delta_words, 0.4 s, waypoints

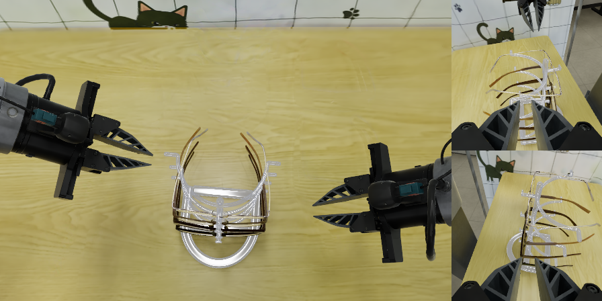R 126 603 124, -77 64 2, -4 -8 100, 13. L -108 570 184, 81 58 -7, -15 10 -98, 11. Camera 849, 0 95 32, 100 0 0

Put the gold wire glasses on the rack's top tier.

R left 1 up 1 close 1 L left 1 ccw 1 close 1
